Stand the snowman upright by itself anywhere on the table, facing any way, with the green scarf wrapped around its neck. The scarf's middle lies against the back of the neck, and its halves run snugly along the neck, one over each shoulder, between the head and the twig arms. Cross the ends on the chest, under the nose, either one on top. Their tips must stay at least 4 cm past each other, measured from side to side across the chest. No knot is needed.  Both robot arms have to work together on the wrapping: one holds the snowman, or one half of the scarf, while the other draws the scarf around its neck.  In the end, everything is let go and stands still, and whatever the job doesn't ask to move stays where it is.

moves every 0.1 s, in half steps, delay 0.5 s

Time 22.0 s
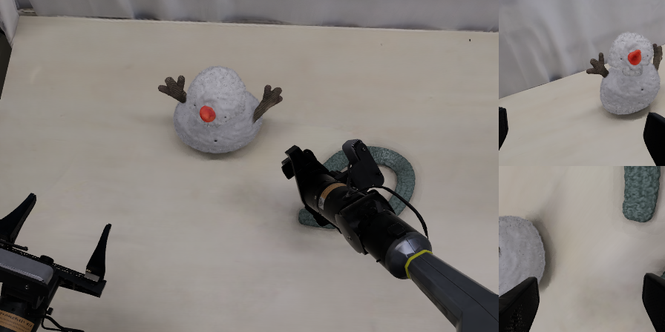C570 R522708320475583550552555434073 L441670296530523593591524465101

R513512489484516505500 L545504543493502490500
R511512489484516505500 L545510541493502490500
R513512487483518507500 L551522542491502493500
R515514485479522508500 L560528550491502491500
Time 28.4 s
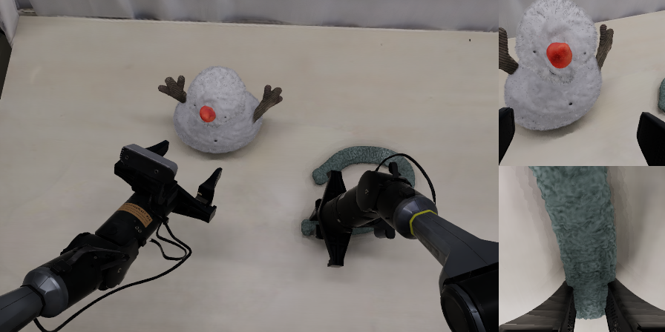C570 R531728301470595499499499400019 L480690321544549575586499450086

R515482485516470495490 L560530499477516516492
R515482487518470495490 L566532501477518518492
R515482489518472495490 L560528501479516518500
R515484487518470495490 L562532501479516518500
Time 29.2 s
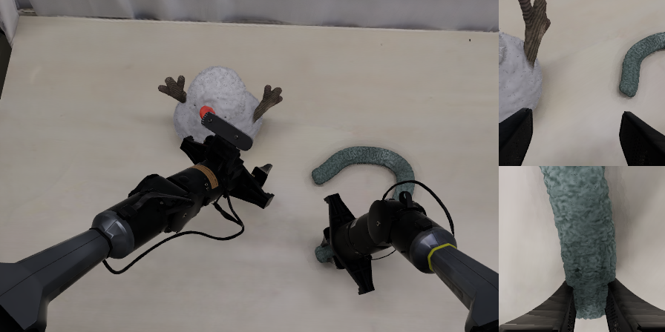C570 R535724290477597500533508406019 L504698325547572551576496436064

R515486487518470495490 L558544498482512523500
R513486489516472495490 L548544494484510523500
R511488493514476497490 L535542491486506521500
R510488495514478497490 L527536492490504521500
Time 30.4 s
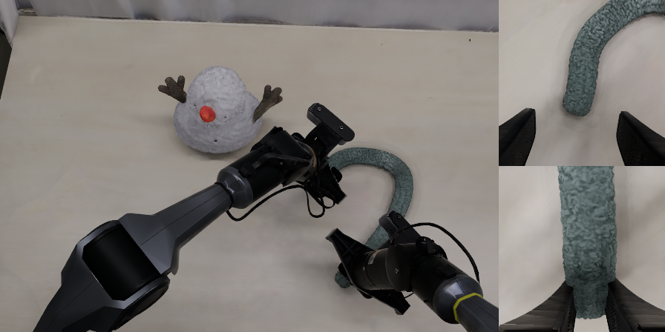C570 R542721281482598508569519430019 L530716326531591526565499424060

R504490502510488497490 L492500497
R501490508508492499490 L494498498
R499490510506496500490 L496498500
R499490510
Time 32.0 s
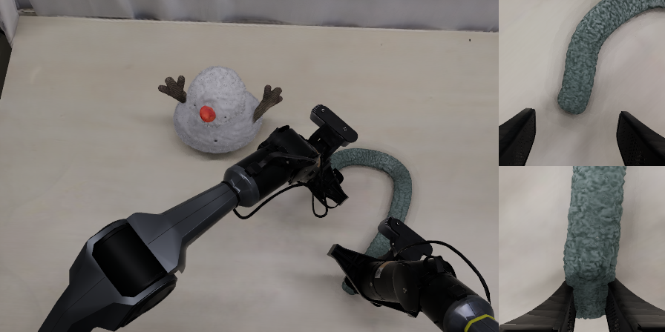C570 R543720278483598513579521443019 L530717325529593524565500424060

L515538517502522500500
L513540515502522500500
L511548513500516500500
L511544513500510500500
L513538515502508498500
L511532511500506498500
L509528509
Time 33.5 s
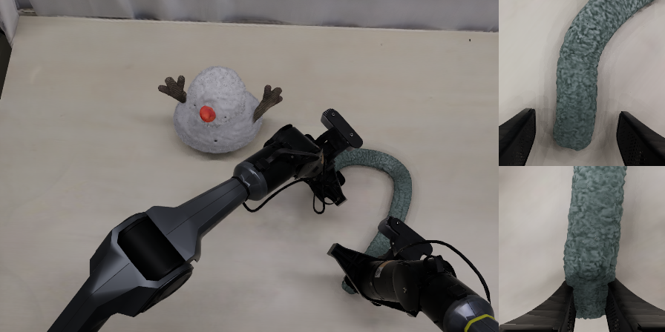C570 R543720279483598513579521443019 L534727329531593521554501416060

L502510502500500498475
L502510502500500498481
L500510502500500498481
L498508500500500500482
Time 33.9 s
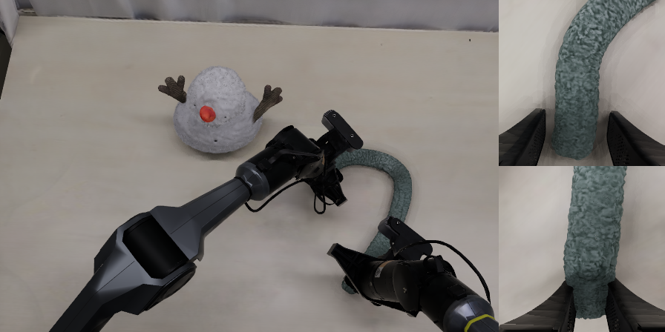C570 R543720279483598513579521443019 L535729329531593521553501416026

L498508498
L498506498
L498504498
L498504498
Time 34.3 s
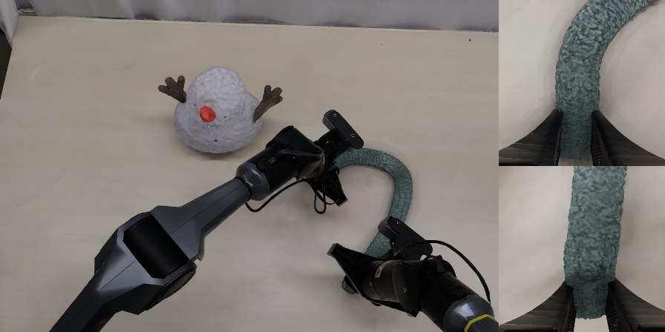C570 R543720279483598513579521443019 L535729330533592521554501416020

L498502498
hold
R499476514508508505490 L497472508498486494490
R498450530519514509490 L495444516497472486490
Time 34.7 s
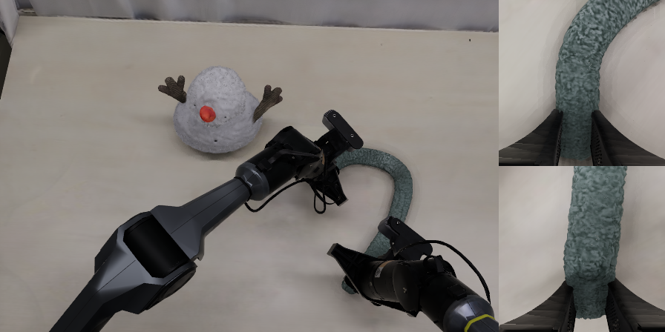C570 R543720279483598513579521443019 L535730330533592522554501416020

R497432540525520512490 L494420525496460480490
R497426544525520514490 L494402531496456474490
R496428548523520514490 L493396537498456472490
R496430552523520514490 L491400537498456474490
R492432555519520515490 L487404537498456472490
R493434559519518513490 L483408537498456472490
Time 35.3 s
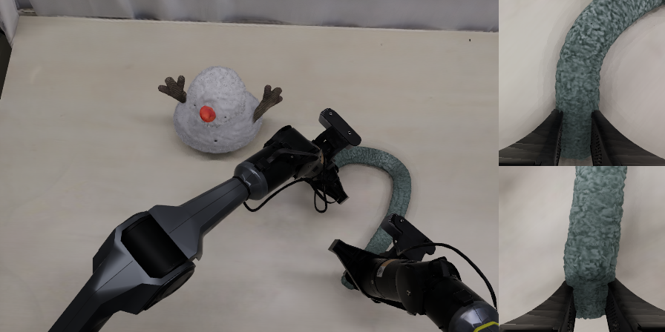C570 R542714282481596522575529441019 L534726330533592523563497422020

R491434563517518513490 L479408540498456472490
R491434563517516513490 L477408542498456472490
R491434563517516515490 L473410540496458472490
R491436561515516513490 L471412538496458472490
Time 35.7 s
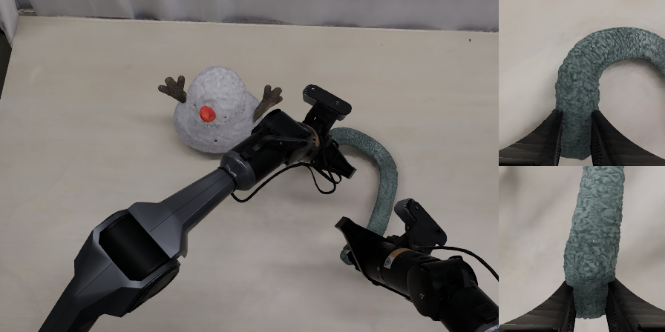C570 R541703290476590536566543438019 L533713336538587530579486440020

R489442563513516513490 L469416539496458472490
R485446567511516513490 L467420539496458470490
R483454569509514513490 L463428539496458472490
R479458572509514513490 L461434541494458472490
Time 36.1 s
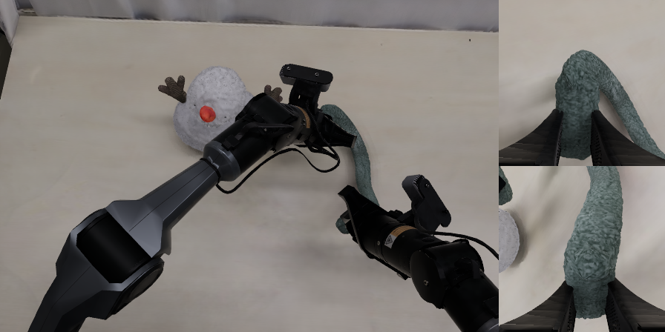C570 R538691301473584548557554437019 L529701341541583537588473462019

R477464572507512513490 L457440541494458472490
R474466574507512513490 L455442542494458472490
R472470574507510511490 L453442540494460472490
R470470575507512513490 L453442540494460472490
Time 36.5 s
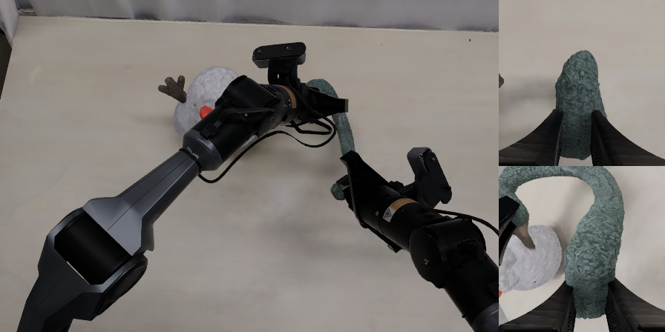C570 R535682312471578556547562437019 L524691347543579544590459485019

R470474573505512512490 L451446538494460472490
R467474571505510512490 L453446536494460470490
R467478569505510512490 L450450532494460470490
R467484567505508512490 L448454530494460470490
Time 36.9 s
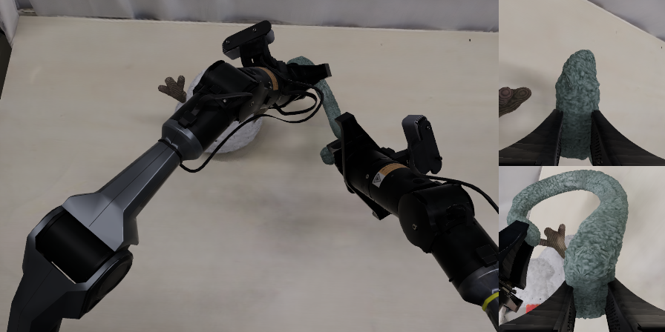C570 R531676324470574560538567437019 L517685354542576550585448509019

R465490563503508512490 L448462528492460473490
R465494561501508512490 L448468526490460473490
R464496557501510510490 L446474522490460475490
R464500553499510510490 L445480520490460475490
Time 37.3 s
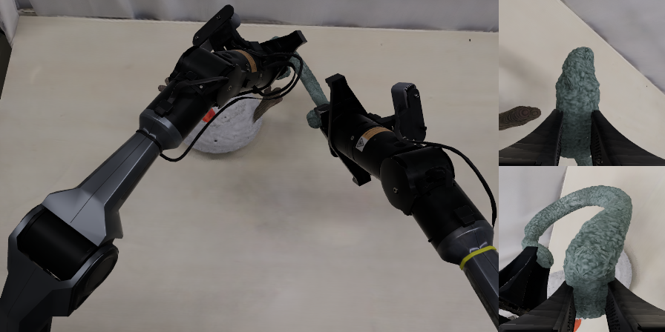C570 R526672336469570565529572437019 L509680359540574554572438531019

R477504534498506506490 L463480515495472482490
R478508528498504504490 L467480513497474484490
R480508526498504504490 L469480510497476484490
R478506528498506504490 L467482511497476484490
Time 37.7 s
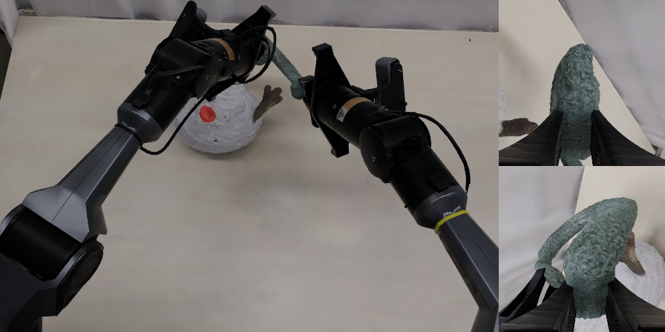C570 R520671347468566567520574436019 L501678363537573558553432551019

R485506517 L477480510499484488490
R489506515 L479480510501486492490
R491506513498502502490 L481478508501488492490
R491506513 L480480506501488492490
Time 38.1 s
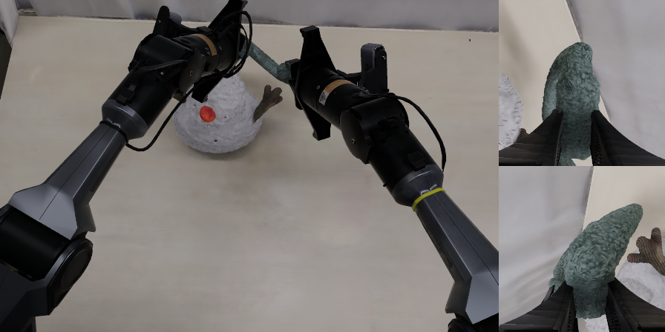C570 R516672353468565569515575436019 L495678365533573559538432563019

R491506513498502502490 L480480506501488492490
R489504513 L480480506501488492490
R489504511498504502490 L483480507501488492490
R493504509 L485480507501490492490
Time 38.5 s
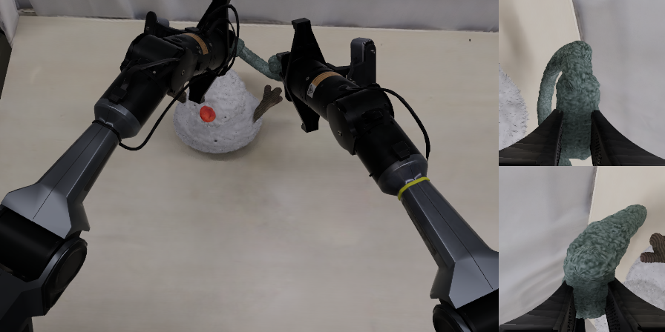C570 R513672357468565569512575435019 L491679366531574560528432568019

R496504504 L490478505504494496490
L494478502504496498490
L496478502
L496478502
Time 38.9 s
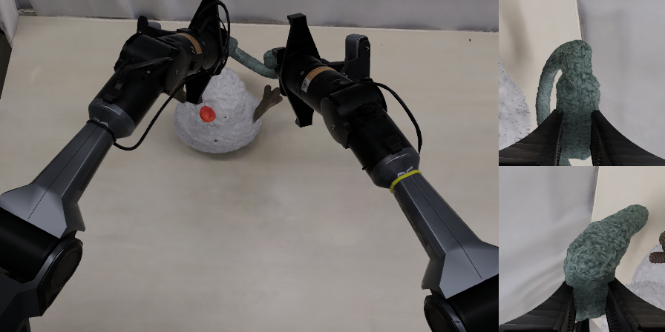C570 R511673359468564570510575435019 L488679366530574560521433571019

L498478502
L498482502
L500486502
L500492502
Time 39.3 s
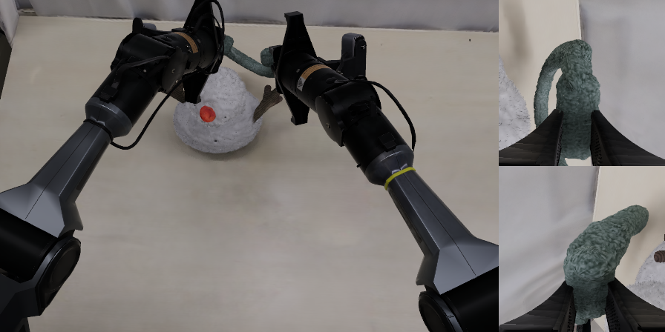C570 R511674360468564570509575435019 L487679367529574561517434573019

L500494502
L500496502
L502496500
hold
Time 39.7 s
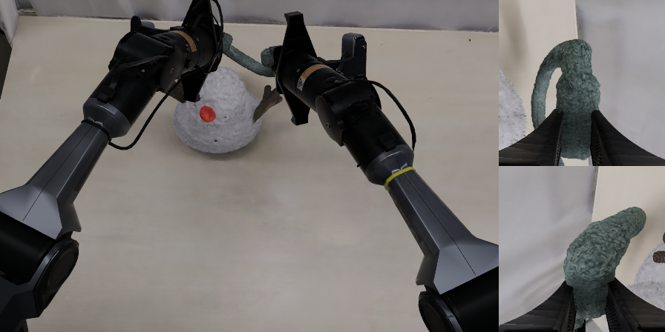C570 R511674359469565569509575434019 L487677367529573562517433572019

hold
hold
hold
R486504473498498502490 L496500472502498496490
R472510448496496506490 L492502446501498492490
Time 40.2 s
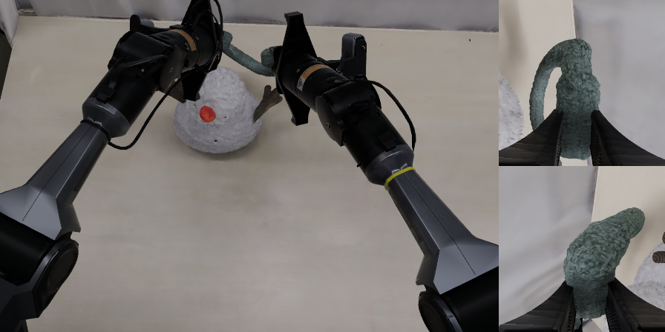C570 R511674359469565569509575434019 L487677367529573562517432571019

R472508450498496506490 L492504450501498492490
R468504446501496508490 L496510442501498492490
R467502438501496510490 L495516430501498492490
R476500454503496508490 L498516444500498494490
R476506454505494508490 L494520448504500494490
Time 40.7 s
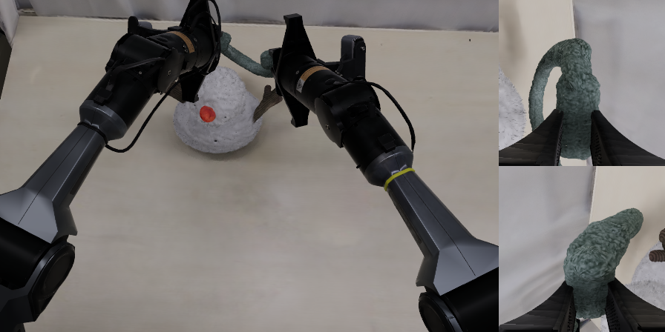C570 R510676356468566568510573433019 L485676364530572563515431571019

R476512450505492508490 L488526447506502494490
R472524444507492510490 L481538441510502493490
R468530444509490509490 L480544443511502493490
R466536450511490511490 L478556454513500491490
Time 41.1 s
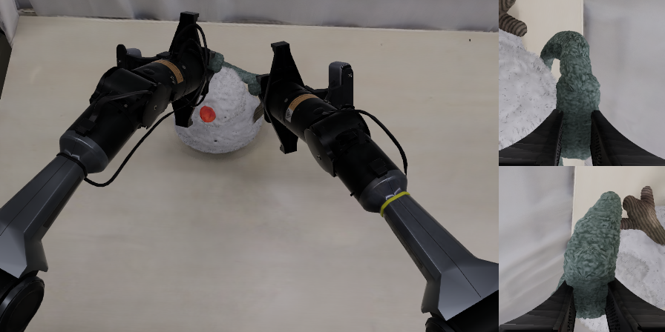C570 R504678346464566566510573432019 L484676354532570565510430570019

R469540456513488511490 L475564460513500491490
R471544464517488509490 L473576468516502497490
R471546468519488507490 L472582472518502501490
R474550476522486502490 L472592476519506511490
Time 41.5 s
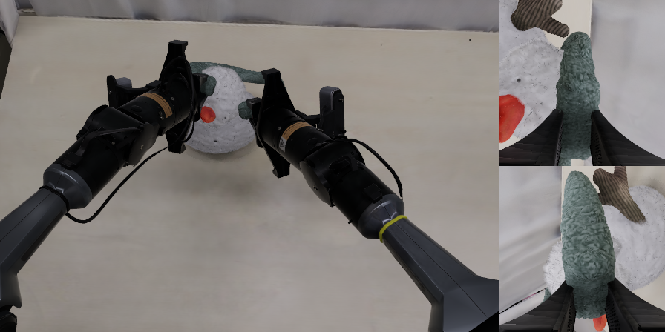C570 R500683338459564565511574434019 L480680345534565568508426567019

R478554480524488498490 L472608472515510517490
R487538487518490499490 L476600476505508518490
R489528489516492497490 L480602473502508520490
R491522491516492497490 L484602471500508522490
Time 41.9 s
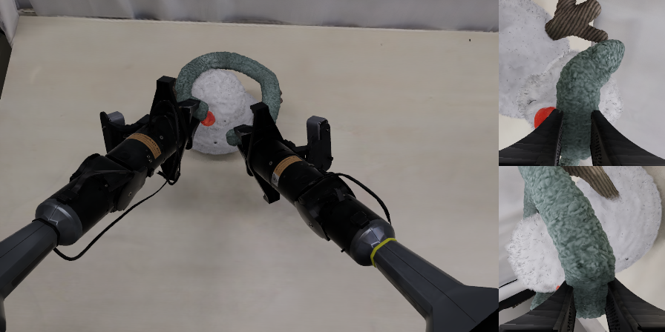C570 R495690331452557566513579441019 L478687340538553575504417556019

R491522491516492495490 L488588473502508520490
R495518492512494497490 L493558483503506514490
R498514494508496497490 L495546486503506510490
R500512494508496497490 L495542486501504510490
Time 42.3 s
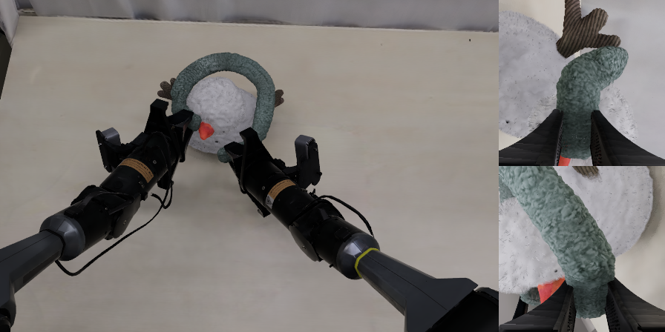C570 R492698328448552568517584449019 L474696338539546580510412546019

R498510494508496497490 L495544484501504510490
R499510492508496497490 L495542484501504510490
R499510492506496498490 L495542484499504508490
R500510494506498498490 L495542484499504508490
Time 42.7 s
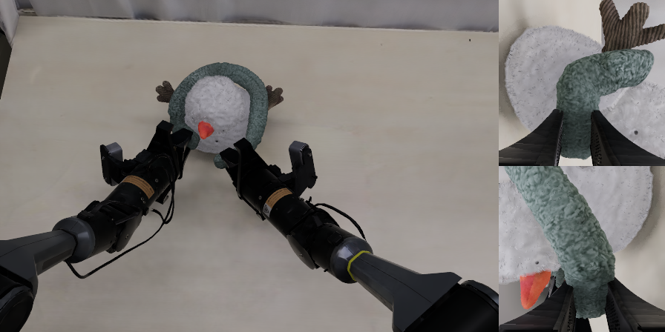C570 R491701327446548569522587456019 L473705336539547580518412543019

R498510494506496498490 L495542484499504510490
R500508494506498498490 L495538484497504508490
R502506496 L495532484496502506490
R502504496 L495528486494500506490
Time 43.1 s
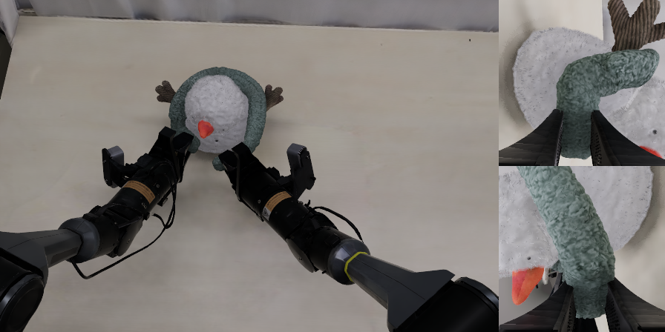C570 R490702326445547569524588459019 L473708336539545580522411540019

R504504498 L495524486494500506490
R504502498 L495524486494502506490
R504504498 L495526486494500504490
R504502500 L495522488494500504490
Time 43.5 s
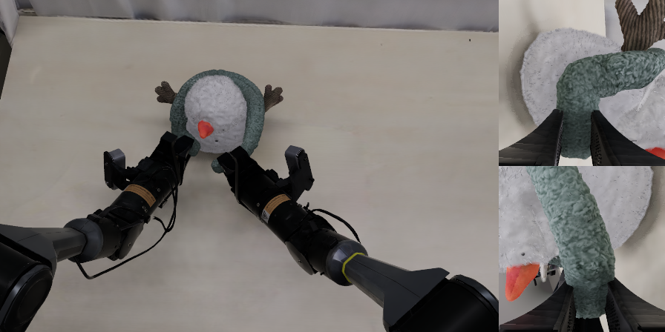C570 R489703326444546569526589462019 L473710335539545580524411538019

L497516492
L498508496
L498506498
hold
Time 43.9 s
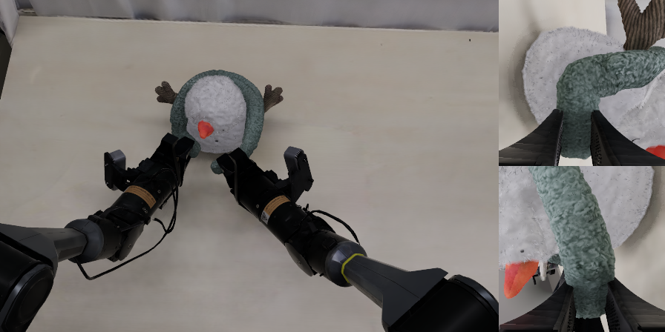C570 R489703325444546569526589462019 L472711335539546580525411539019

hold
hold
hold
R489500507504502500490 L474486506500492496490
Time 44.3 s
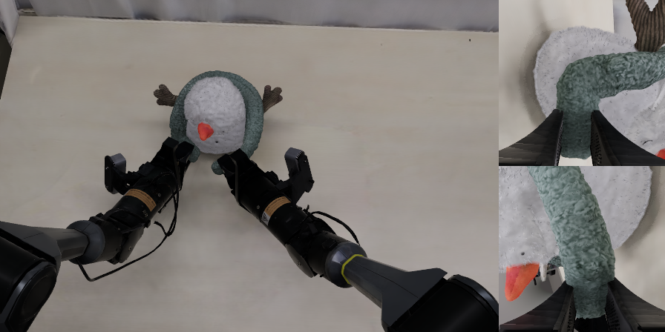C570 R490703325445546570526589462019 L472713334539547579526412540019

R477498516508504499490 L449470512498484494490
R471496518510504499490 L437462517497480492490
R458492529514514499490 L434454527500478494490
R453490536514522499490 L440452533500480496490
R458492531512522501490 L452460530500484496490
R466494533510524499490 L468466527502490496490
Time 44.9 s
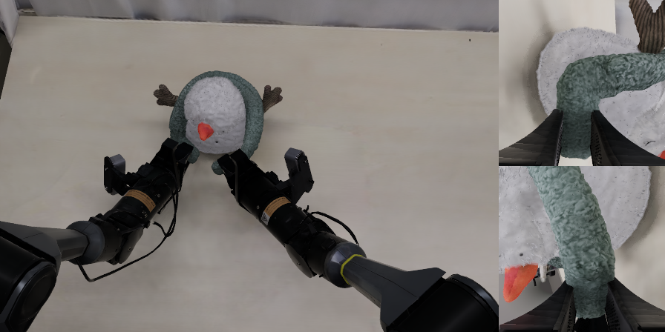C570 R489704326446545571526589463019 L470713334537548580525413541019

R472494532510524499490 L482470521504492496490
R474494532508524499490 L489474517504496498490
R480492526506518500490 L493474515506496498490
R484494523506516500490 L493474515506498498490
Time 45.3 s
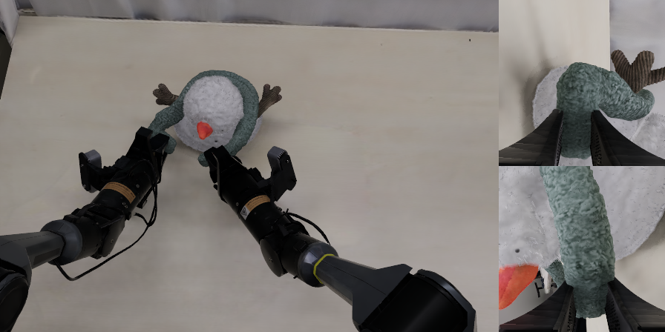C570 R482704330453541578524591466019 L460708337529550582520413546019

R486494521504514500490 L495476514506498498490
R487494519504514498490 L497476514506498498490
R487494517502514498490 L499476512506498498490
R487494517502514498490 L499476512506498498490
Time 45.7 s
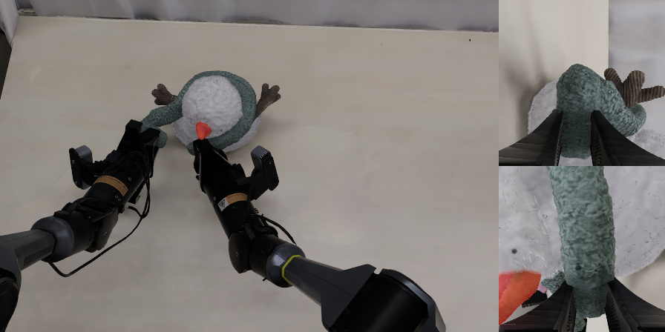C570 R478705335464538585520592467019 L458707338527551582518414548019

R487494515502512500490 L499480510506498498490
R489492511504508500490 L499488508
R492492507 L498492504
R494492502 L500494504
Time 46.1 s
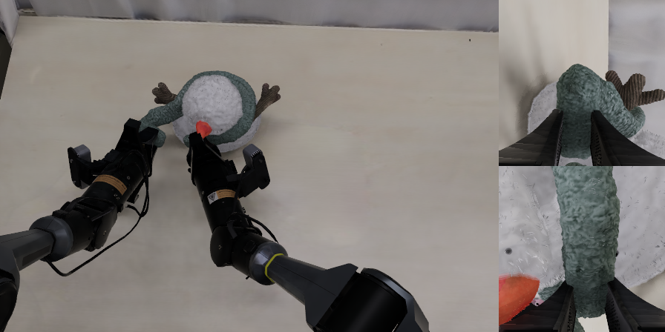C570 R477706338472538588519592467019 L457706338526551582518414548019

R494490502 L500496502
R492490503
R492490503
R494492502
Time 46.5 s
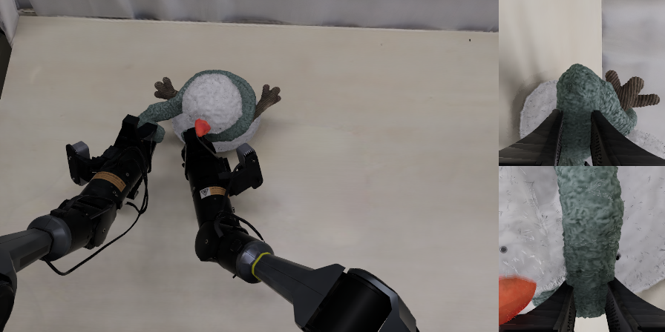C570 R476706340478537590518592466019 L457705339526549583517413546019

R496492500
R496494500
R496494500
R496496500
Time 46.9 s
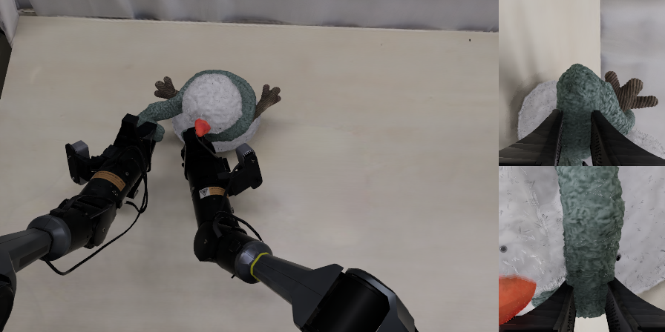C570 R476706340478537590518592467019 L457704340526549583517413546019

hold
hold
hold
R500500500500498500517
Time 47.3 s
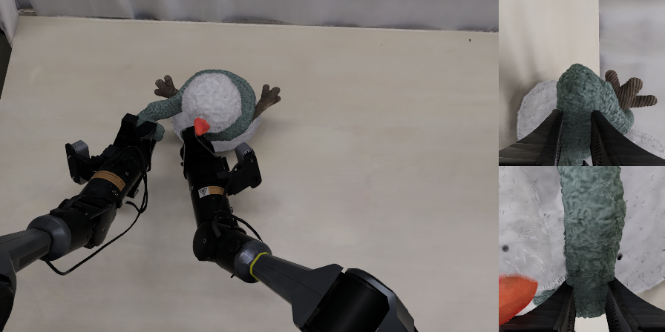C570 R476706340478537590518593467019 L457704340526548583517413546019

R500498500500498500517
R500500500500500500513
hold
hold
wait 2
